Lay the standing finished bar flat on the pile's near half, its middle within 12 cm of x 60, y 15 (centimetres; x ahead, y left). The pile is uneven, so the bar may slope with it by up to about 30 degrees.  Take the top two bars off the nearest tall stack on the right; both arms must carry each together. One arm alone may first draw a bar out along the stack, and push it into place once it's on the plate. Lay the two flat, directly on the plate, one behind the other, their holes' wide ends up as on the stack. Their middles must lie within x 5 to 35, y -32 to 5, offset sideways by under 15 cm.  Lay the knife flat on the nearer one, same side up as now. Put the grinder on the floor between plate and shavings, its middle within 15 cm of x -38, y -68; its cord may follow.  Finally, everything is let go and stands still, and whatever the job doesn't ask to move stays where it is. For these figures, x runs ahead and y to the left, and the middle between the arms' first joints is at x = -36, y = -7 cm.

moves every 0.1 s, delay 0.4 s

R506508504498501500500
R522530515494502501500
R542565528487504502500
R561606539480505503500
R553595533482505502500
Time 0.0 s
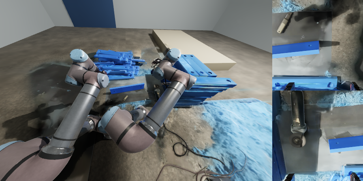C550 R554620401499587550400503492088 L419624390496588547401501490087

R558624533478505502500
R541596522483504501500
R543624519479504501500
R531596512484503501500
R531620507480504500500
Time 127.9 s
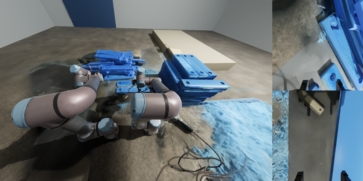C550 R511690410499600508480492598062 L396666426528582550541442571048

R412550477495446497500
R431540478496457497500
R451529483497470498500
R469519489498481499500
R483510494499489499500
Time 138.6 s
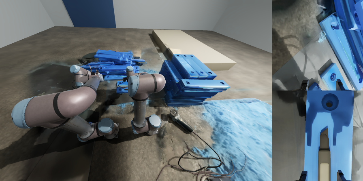C550 R485698430500600499491501600050 L396666426528582550540442571048

R500494499
hold
R500502502
R500504502
R500504502
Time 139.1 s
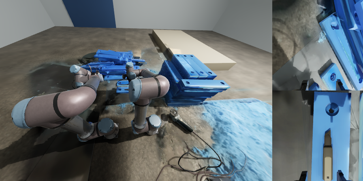C550 R485690427500600500491500600050 L396666426528582550540442571048

R500504502
R500504501
R500503500
hold
hold
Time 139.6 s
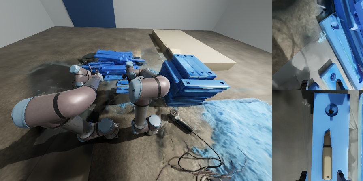C550 R485689428500600500491500600050 L396666426528582550540442571048

hold
hold
hold
hold
hold
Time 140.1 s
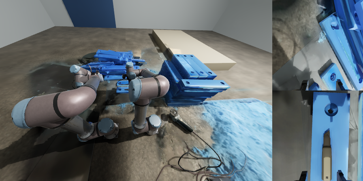C550 R485690428500600500491500600050 L396666426528582550540442571048

hold
hold
hold
hold
hold
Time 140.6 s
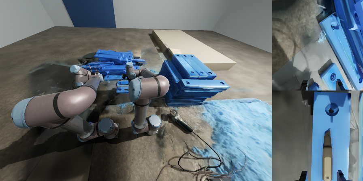C550 R485690428500600500491500600050 L396666426528582550540442571048

hold
hold
hold
hold
hold
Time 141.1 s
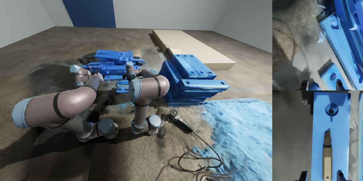C550 R485690428500600500491500600050 L396666426528582550540442571048

done
